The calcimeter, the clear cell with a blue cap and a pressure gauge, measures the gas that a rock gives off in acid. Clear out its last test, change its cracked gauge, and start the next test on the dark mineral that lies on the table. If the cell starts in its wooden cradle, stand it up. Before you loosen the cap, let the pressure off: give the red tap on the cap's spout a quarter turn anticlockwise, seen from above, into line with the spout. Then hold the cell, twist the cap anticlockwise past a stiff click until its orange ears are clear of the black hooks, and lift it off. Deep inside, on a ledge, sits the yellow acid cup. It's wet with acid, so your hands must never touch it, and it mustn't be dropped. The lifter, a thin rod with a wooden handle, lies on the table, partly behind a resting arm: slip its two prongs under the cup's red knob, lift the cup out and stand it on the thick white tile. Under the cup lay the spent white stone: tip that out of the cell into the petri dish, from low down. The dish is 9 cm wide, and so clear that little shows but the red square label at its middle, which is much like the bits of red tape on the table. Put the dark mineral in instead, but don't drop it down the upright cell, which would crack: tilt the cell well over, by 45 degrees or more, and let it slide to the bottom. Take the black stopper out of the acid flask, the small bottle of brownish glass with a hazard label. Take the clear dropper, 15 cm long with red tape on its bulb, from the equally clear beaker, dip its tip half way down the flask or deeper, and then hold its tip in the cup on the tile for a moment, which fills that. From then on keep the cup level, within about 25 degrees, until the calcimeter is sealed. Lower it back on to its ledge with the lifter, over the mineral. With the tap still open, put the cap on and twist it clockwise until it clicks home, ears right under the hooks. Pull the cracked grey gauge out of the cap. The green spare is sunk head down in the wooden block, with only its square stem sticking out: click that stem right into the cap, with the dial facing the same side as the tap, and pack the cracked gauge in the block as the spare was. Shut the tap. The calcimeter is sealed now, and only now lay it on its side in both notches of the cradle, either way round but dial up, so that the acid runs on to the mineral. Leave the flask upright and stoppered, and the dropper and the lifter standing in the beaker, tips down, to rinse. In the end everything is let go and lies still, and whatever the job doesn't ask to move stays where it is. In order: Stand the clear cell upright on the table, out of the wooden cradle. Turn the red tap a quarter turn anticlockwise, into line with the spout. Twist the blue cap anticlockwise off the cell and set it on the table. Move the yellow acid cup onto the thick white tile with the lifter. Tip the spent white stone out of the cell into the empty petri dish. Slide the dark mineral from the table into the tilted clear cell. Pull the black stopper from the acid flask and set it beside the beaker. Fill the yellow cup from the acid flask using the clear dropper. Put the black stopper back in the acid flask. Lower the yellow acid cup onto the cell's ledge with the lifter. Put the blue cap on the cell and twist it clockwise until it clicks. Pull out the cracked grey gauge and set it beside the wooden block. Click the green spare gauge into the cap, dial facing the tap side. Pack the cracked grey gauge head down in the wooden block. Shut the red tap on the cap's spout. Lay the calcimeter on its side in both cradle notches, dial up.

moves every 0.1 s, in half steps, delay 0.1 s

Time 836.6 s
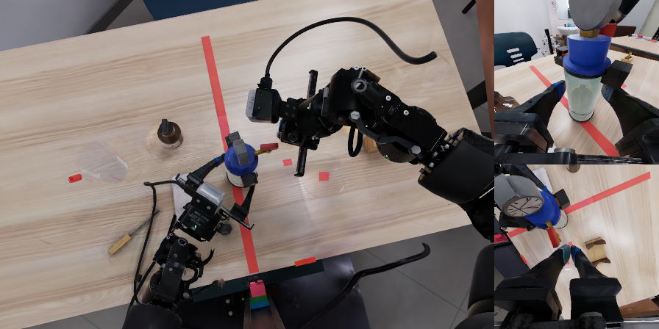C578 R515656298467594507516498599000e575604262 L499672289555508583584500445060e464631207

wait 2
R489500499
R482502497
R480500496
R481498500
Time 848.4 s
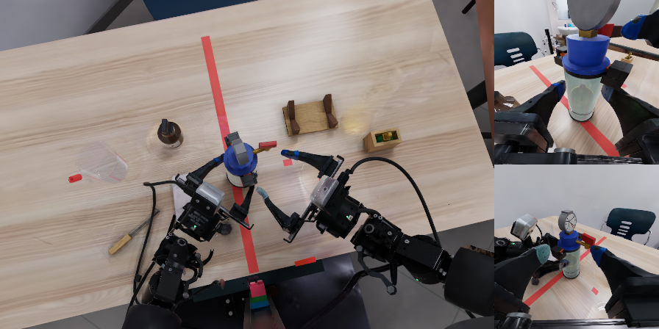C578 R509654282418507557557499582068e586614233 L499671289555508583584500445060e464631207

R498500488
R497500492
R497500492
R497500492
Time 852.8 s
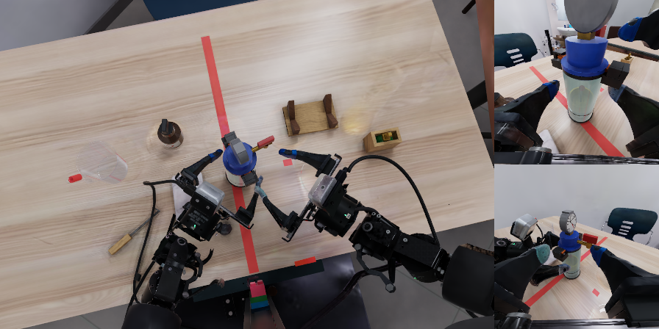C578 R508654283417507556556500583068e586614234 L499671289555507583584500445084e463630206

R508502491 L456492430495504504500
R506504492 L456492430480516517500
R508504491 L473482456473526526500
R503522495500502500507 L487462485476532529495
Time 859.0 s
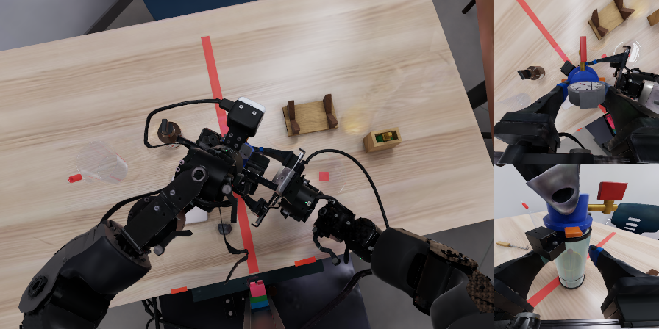C578 R496671290417507555555498583060e564625239 L498656289517592536590501456045e447616235

L505464503
L504482505
L501494502
L503494501
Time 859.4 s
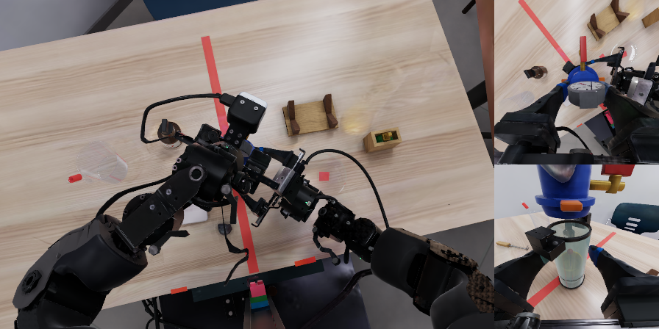C578 R496671290417507555555498583060e564625239 L498651289517592536589501455045e447614237

L501494502
L503494501
L503496501
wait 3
R500500500500500500524 L479486486500494500490
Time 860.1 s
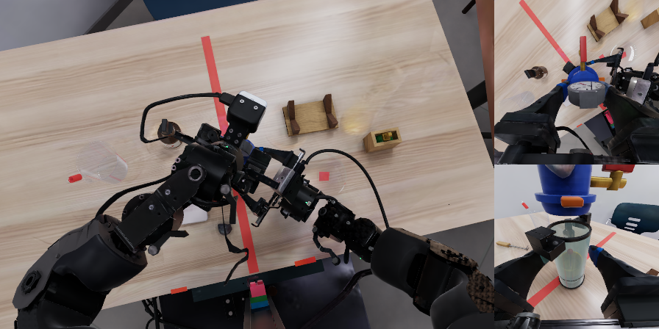C578 R496671290417507555555498583060e564625239 L498651289517591537589501455045e446614236

R500500500500500500524 L458474474500486500490
R499500498500500500521 L440480465501480502490
L441490461503480501490
L439498457501480502490e449482449
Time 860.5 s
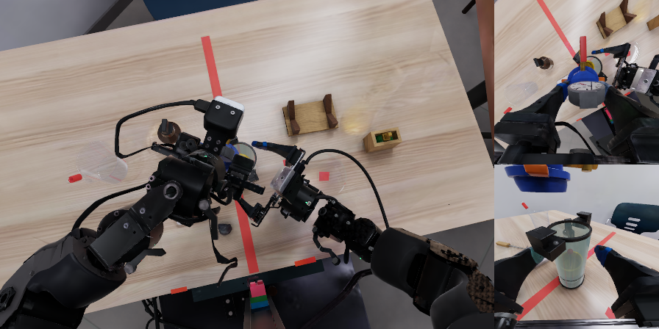C578 R496671290417507555555498583083e564625239 L488647283512591539594502466045e439612230

L438502459500480500490e453478446
L439506461503480501490
L438512459500480500490
R527496485 L442518460502480499490
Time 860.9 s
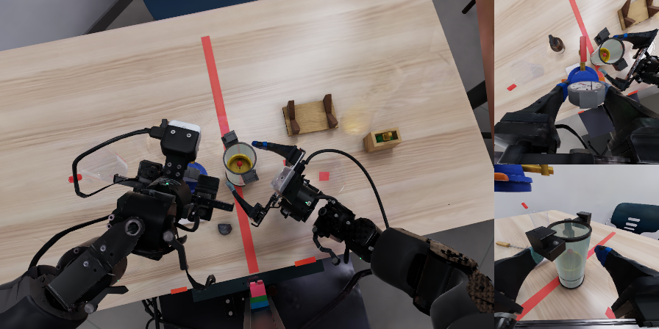C578 R496671290417507555555498583083e566625239 L476648275507591540598502480045e431608219

R551492468 L441524463502480499490
R568496458499498498500 L442528460499480498490
R540494474 L463516477500488500490e497498453
R528472484498490501500 L463522478501488502490e502502455
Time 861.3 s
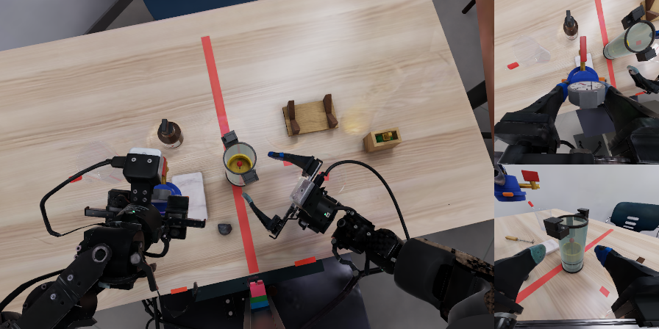C578 R505671284416508554554497584083e573622236 L466652269502591541600501492045e427605208

R535450484497484499500 L461532473501484497490
R547442484497482497500 L447542461497482499490
R540440487494482496500 L439540463496482501490
R534434495496480495500 L437540464499480503490
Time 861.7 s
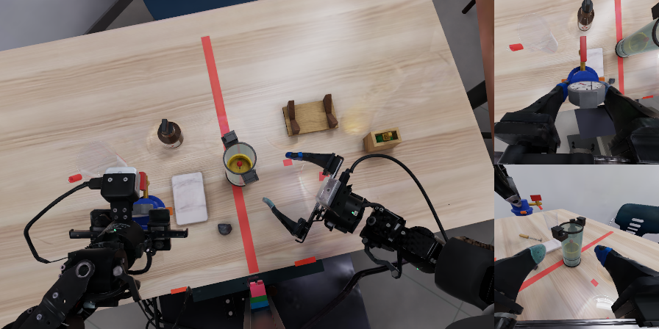C578 R512663281412511546546498589083e584614236 L458657264499591542600499503045e426602198

R534430501498482494500 L437540464499480503490e504482454
R520456502499488496500 L460526473497488503490e508496468
R503480501 L458524476499488503490
R495496497 L453528471502484499490
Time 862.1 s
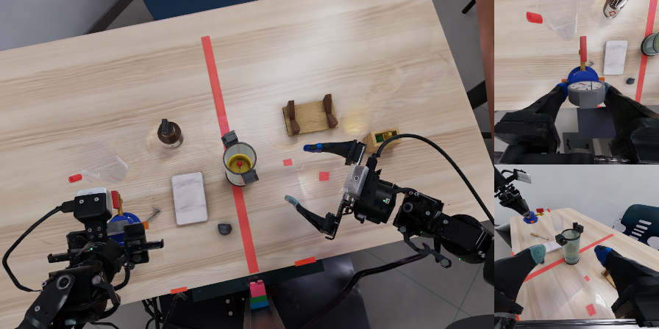C578 R519653281408515537537498593083e593604238 L448663258493591541599501515045e426598191

L436538460498480501490
L432536459497482503490
L432532461499482503490
L434532461499482503490e513498470
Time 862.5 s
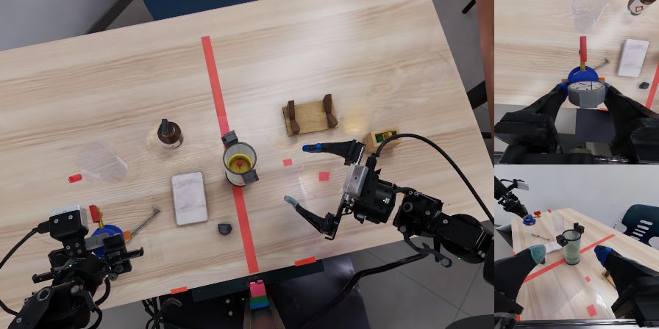C578 R519653281408515537537498593083e593604238 L438669252489591541596499527045e426595187

L434532459499482503490e518506466
L434532459499478503490
L434532459499478503490
L436532460499480503490
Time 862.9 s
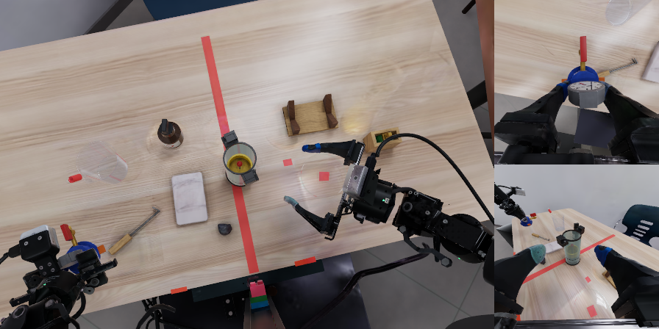C578 R519653281408515536537498593083e593604238 L425674245483591539592501539045e428595182

L439530461498482501490
L446528465500484500490e522522482
L455520473501488502490e522524482
L474526479498490501490
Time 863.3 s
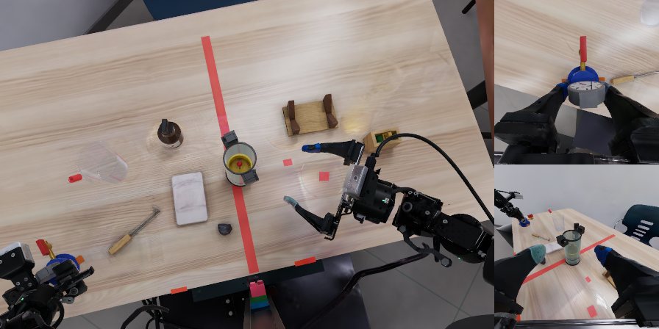C578 R518653281408515536537498593083e593604238 L415679240478590537587501549045e431597179

L485530486
L492528494
L495524491
L496520495500498500490
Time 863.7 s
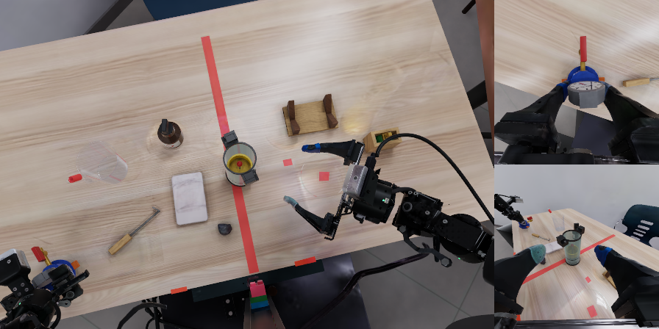C578 R518653281408515536537498593083e593604238 L412684237477591535585501552045e433601179

L496514495
L499514496
L499514496
L501518497
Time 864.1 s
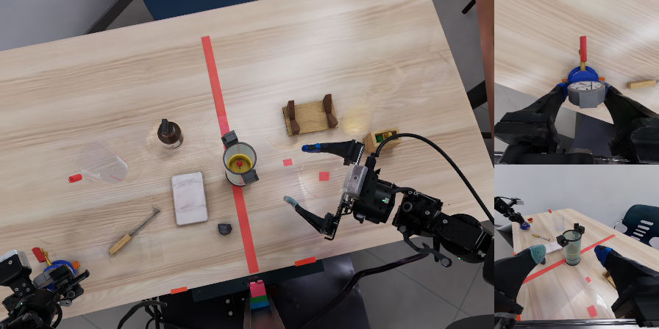C578 R518653281408515536537498593083e593604238 L411686237476591535585501553045e434603180

L501516497
L501510497
L501506496
L501504496
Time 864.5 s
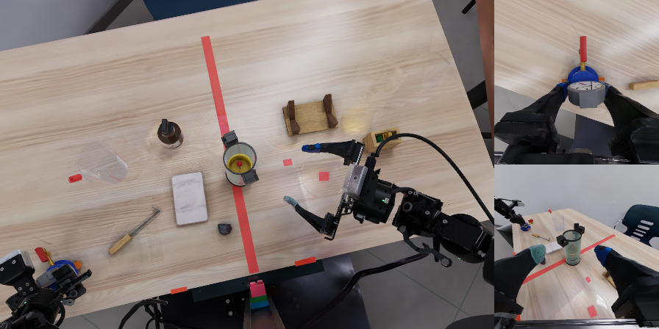C578 R518653281408515536537498593083e593604238 L411688237476591535585501553045e434604180

L501504496
L501504496
L501504496
L501504497
hold
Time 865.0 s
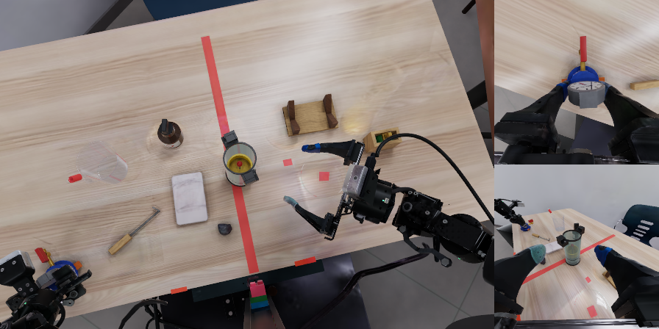C578 R518653281408515536537498593083e593604238 L411688237476591535585502553045e434604180

hold
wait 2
L502500499500500500523
L501502497500500500523
L501502497500500500520
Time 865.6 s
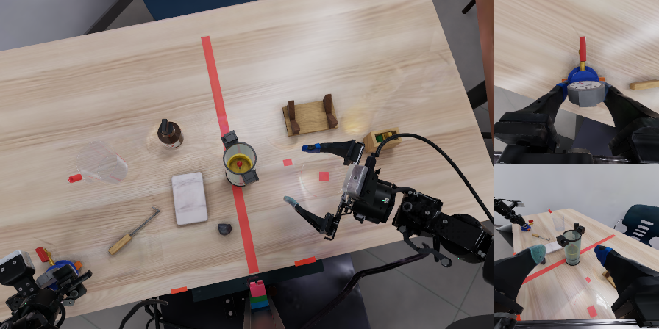C578 R518653281408515536537498593083e593604238 L411688237476590536585502553055e434604180

hold
hold
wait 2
L513460483
L525422467497498499500
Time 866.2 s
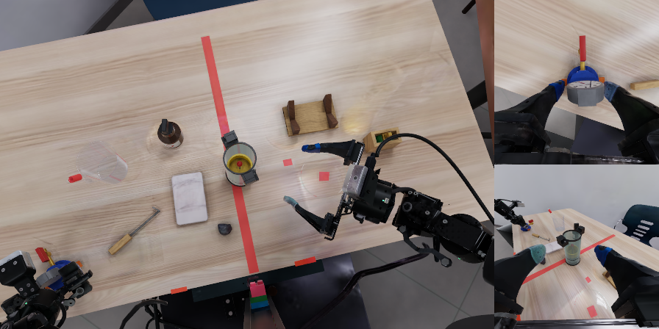C578 R518653281408515536537498593083e593604238 L412688236477591535585501553066e434603180

L544442468489494499479
L565484479483490499479
L573508480479488494487e520526491
L565508512487488492481e518542504
